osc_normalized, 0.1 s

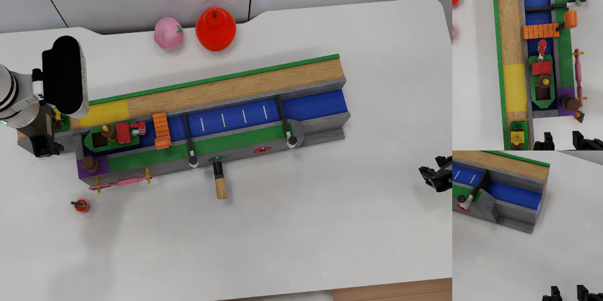R 291 -315 171, 32 14 -94, 41 -91 0, 28. L 407 295 206, 2 0 -100, -100 -5 -2, 31. Camera 165 48 932, 25 -3 -97, -12 -99 0

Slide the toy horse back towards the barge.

[0.000, 0.000, 0.000, 0.000, 0.000, 0.000, 0.11, 0.046, 0.044, 0.018, -0.003, -0.014, -0.010, -0.50]
